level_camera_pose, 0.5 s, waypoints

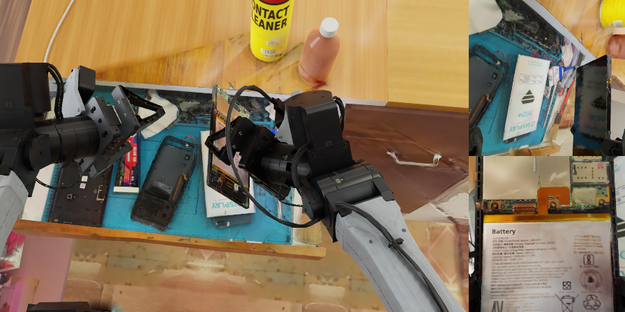R -1 665 227, -66 66 35, 63 75 -22, 95. L -145 640 260, 63 67 39, 62 -74 27, 98. Camera 823, 0 95 32, 100 0 0
R500666307434566535563575478095 L464660315563567539562426527098

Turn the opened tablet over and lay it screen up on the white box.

R498658308414534537523593470053 L477659317577545545533411533098
